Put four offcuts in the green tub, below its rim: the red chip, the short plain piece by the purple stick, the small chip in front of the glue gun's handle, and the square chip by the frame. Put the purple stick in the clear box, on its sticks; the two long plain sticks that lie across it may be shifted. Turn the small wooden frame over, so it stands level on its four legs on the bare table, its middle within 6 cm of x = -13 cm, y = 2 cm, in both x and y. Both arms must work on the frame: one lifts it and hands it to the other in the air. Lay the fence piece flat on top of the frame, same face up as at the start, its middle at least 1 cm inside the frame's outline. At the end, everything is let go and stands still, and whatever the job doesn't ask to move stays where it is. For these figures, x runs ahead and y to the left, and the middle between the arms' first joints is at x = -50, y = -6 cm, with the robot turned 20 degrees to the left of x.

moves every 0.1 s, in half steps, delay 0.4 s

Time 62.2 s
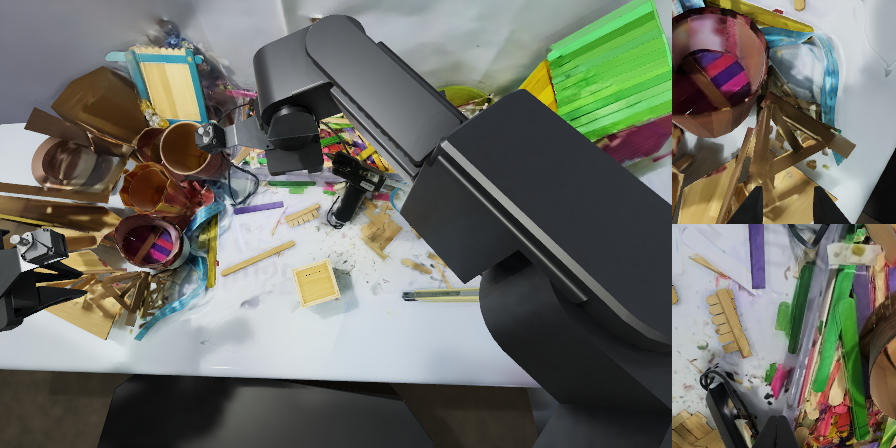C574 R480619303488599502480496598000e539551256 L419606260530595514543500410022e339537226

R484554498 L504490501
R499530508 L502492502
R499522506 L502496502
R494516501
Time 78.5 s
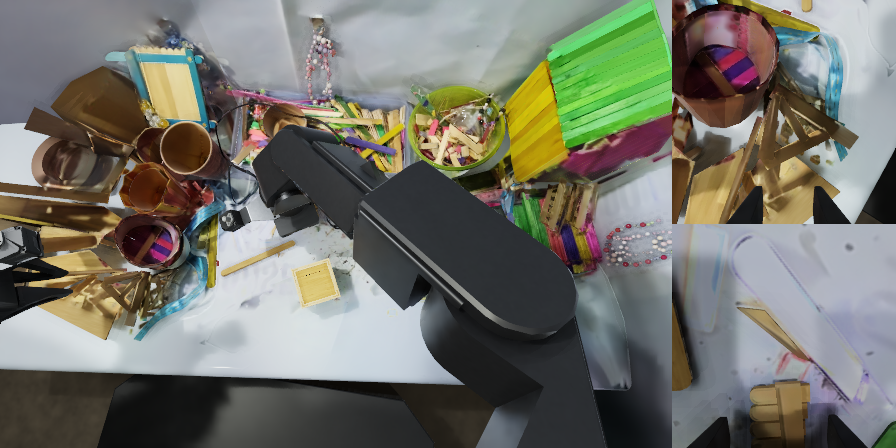C574 R484649294500600500461500592041e533564255 L421605260531594514541500409022e337536222

R504508499500498498495
R502506498500498498495
R502504498500500498494
R504504497498500500494
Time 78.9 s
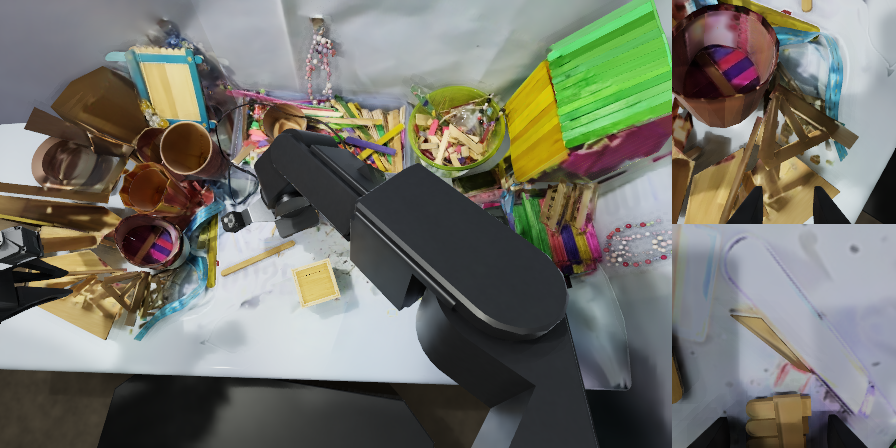C574 R484650294500600500461500592041e533565255 L421605260531594514541500409022e337536222

R504504497498500500494
R504504497500500498494
R503504495500500498494
R503504495500500500494
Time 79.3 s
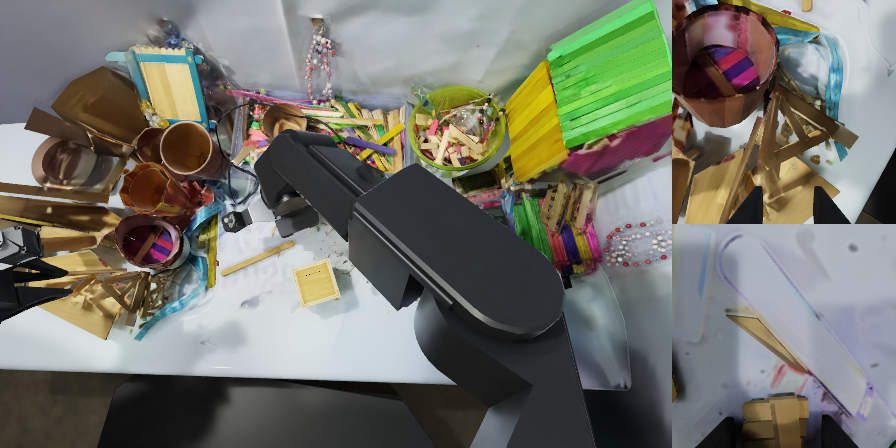C574 R483651294500600500460500592033e532565255 L421605260531594514541500409022e337536222

R503504495498500500494
R505504495498500500494
R504504497500500500495
R504504497500500500495
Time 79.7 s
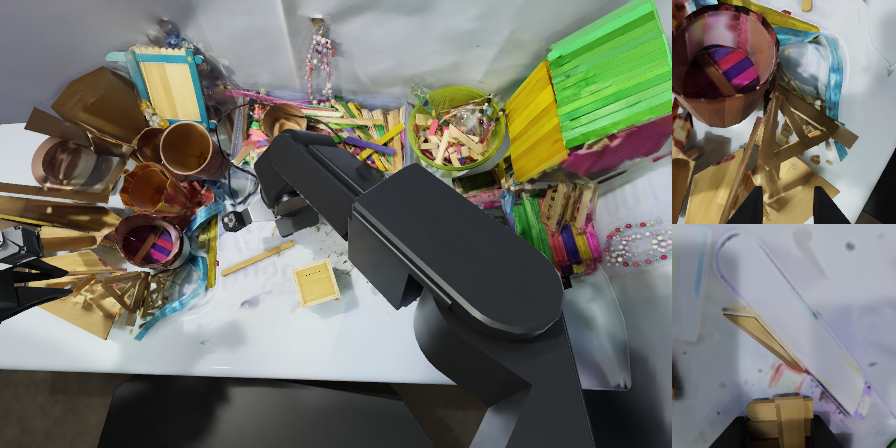C574 R484651295500600500461500592027e532565255 L421605260531594514541500409022e337536222

R503504495498500500507
R503504495
R503504495
R503504495
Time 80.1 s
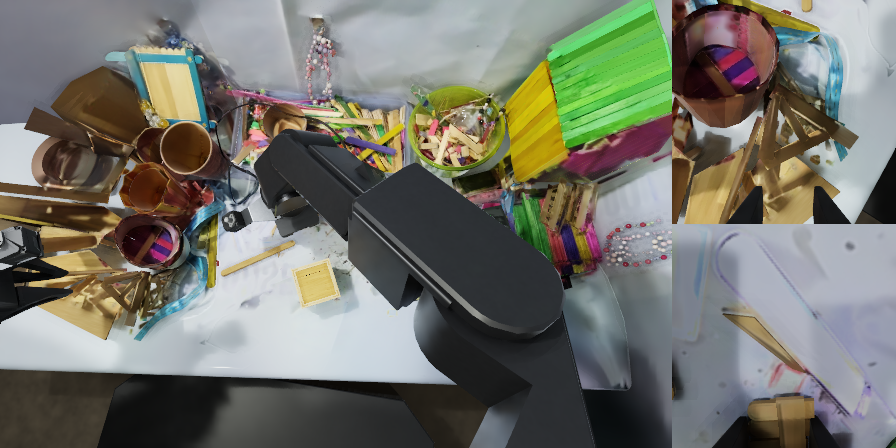C574 R484651295500600500461500592025e532565255 L421605260531594514541500409022e337536222

R503504495
R503504495
R503504495
R503504495
R504476489
R506450483
R508420462502500502500
R522396448506506501500
R527402423507500505500
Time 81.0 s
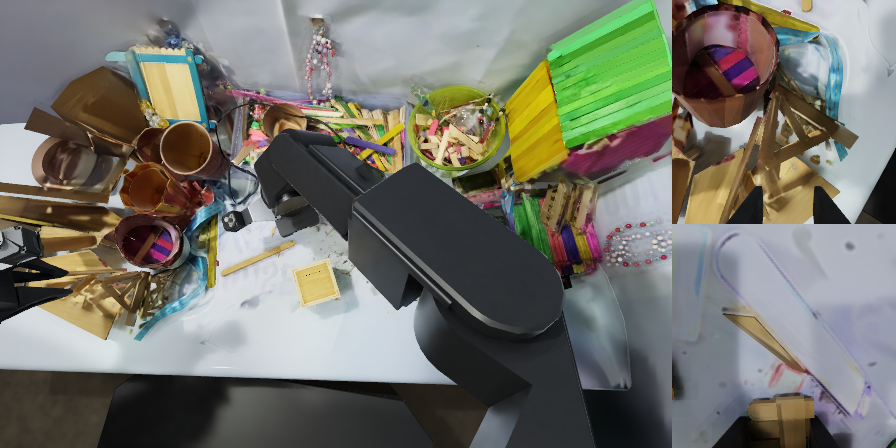C574 R483650293501600499461502592025e535564255 L421605260531594514541500409022e337536222

R520418404505496505500
R515438384503498506500
R516448382505498503500
R513476423501494504500e540470486
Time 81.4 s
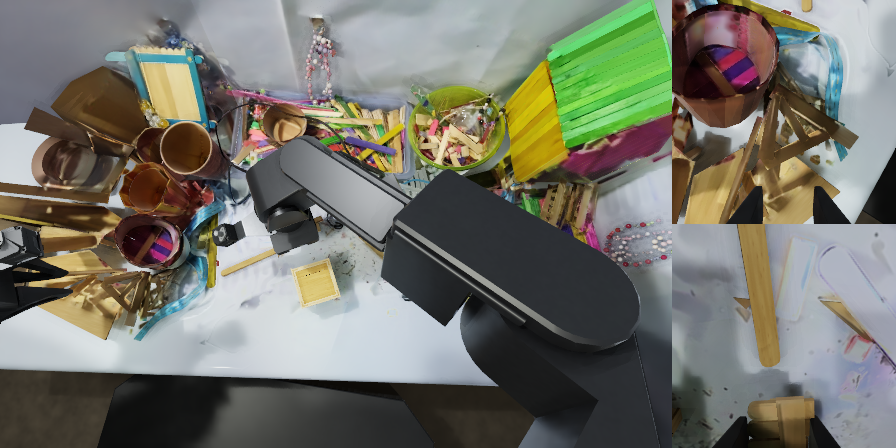C574 R487637282503600498466502594025e546561252 L421605260531594514541500409022e337536222

R505502469501494504500e508470501
R512500510
R504492514
R504492512
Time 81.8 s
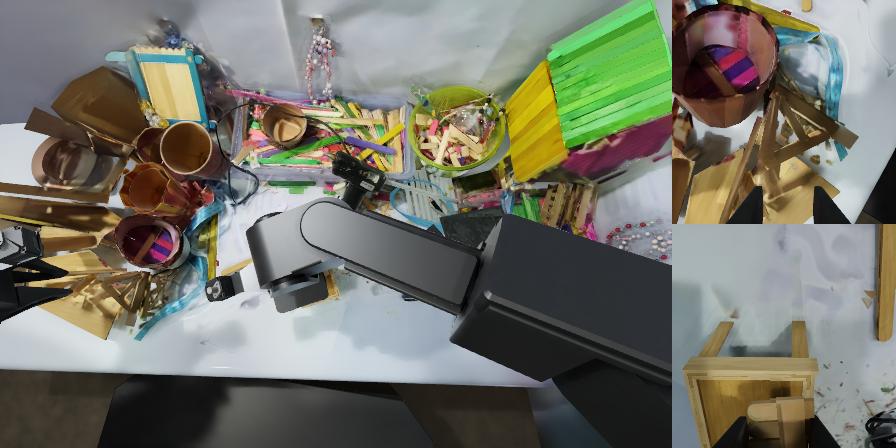C574 R488630260499600497465502594025e559558248 L421605260531594514541500409022e337536222

R503490510e501480504
R503490510e501480504
R506486513
R500486512
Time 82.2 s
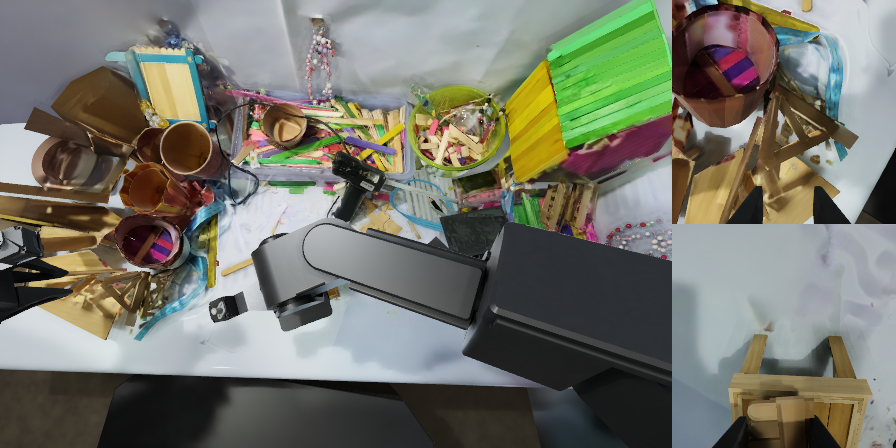C574 R489632260500600498465502594025e560556248 L421605260531594514541500409022e337536222

R500486512
R500488510
R501492506
R500496502
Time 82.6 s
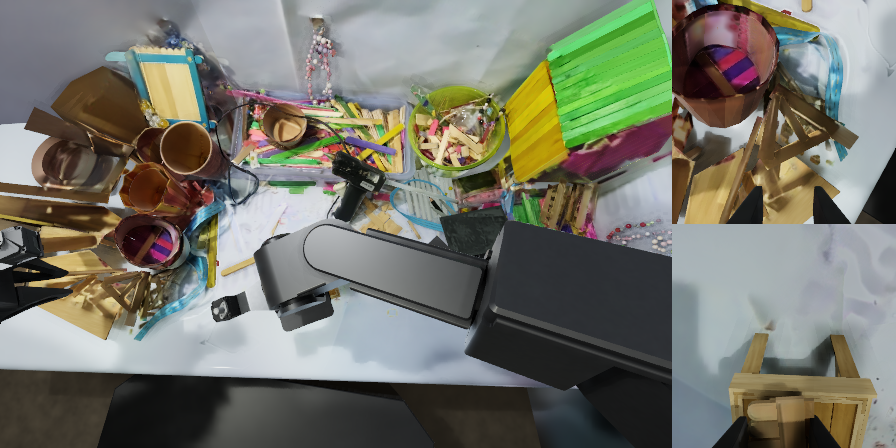C574 R490632260501600498466502594025e560555248 L421605260531594514541500409022e337536222

hold
hold
hold
R499504506500502500500
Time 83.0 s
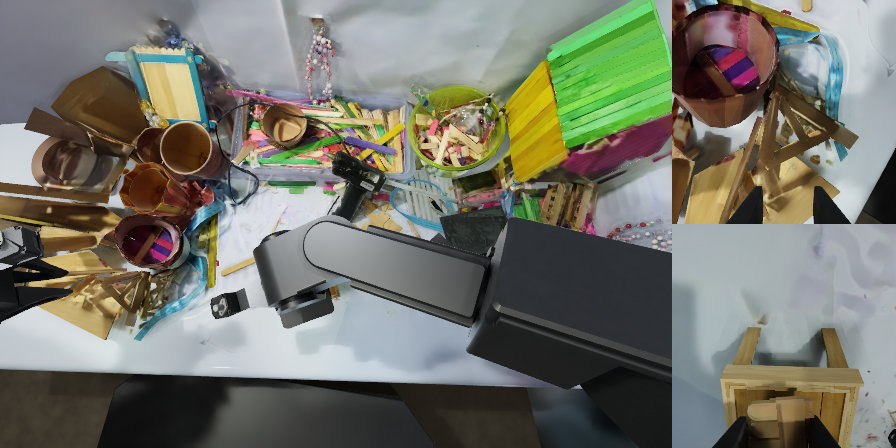C574 R490631261501600499466501594025e560554248 L421605260531594514541500409022e337536222

R497512509500506500500
R499518508500506500500
R499522504
R498524498e489502506
R497524496e487500506
R502518498
R499508504
R498506502500500498514
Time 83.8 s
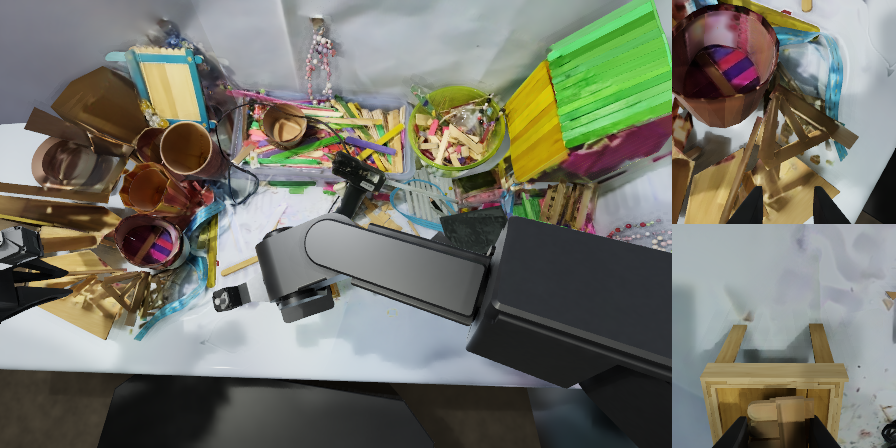C574 R489632263499600500469500595025e560554248 L421605260531594514541500409022e337536222

R498508502500500498513
R500506502500500498508
hold
hold
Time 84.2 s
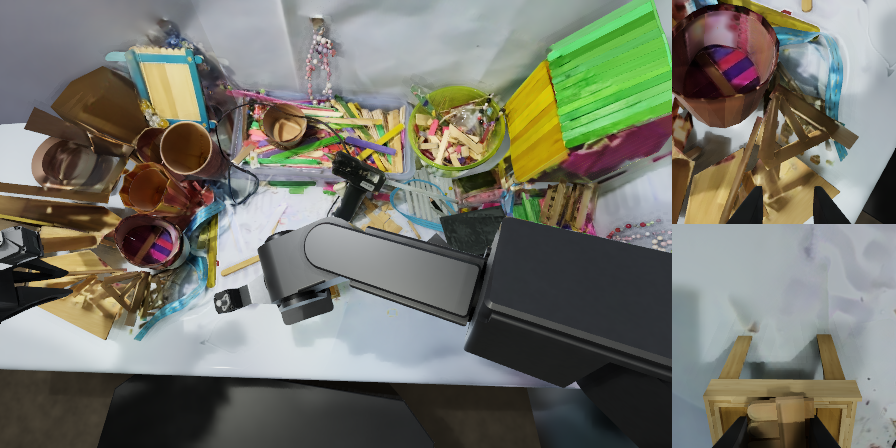C574 R490634262500600499469501595029e559554249 L421605260531594514541500409022e337536222

hold
hold
hold
hold
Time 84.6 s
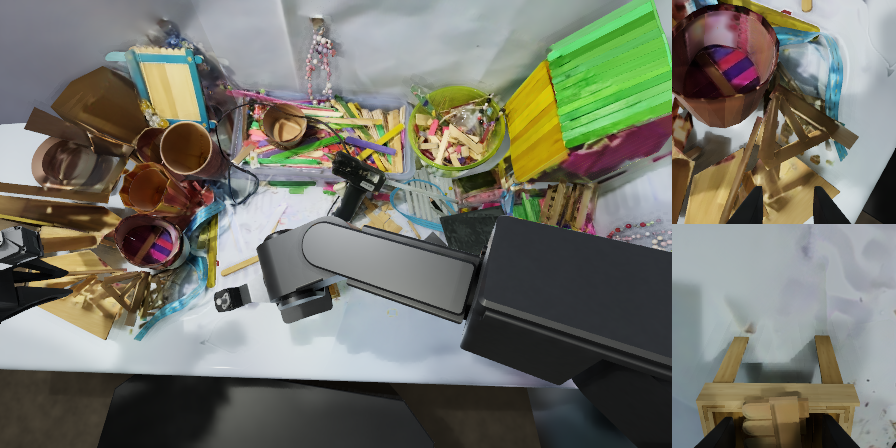C574 R490635263501600499469501595036e558554249 L421605260531594514541500409022e337536222

hold
R500482500
R500466498
R506442501499500506500
R514428500499500508500
R552432510496506527500
R588444519491510546500
R620458528487520548500
R617462535487522548500
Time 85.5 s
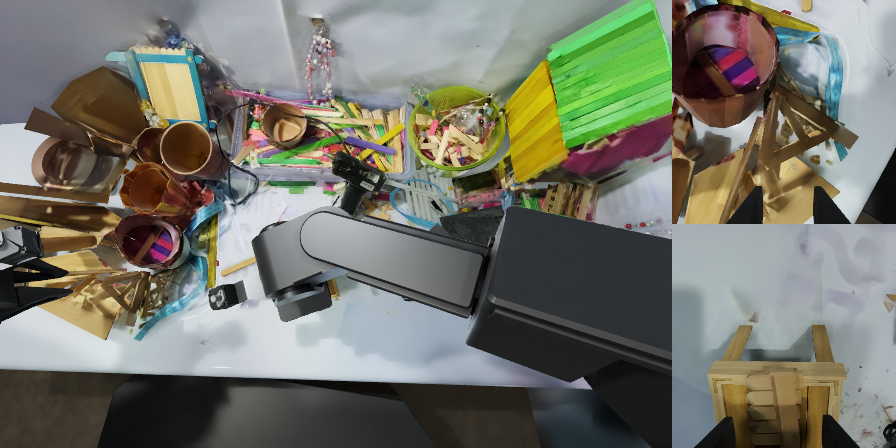C574 R490627263499600498468502595036e563550246 L421605260531594514541500409022e337536222

R612468534487520548500
R616472533487522547500
R579486528492520526500
R539500520499514506500
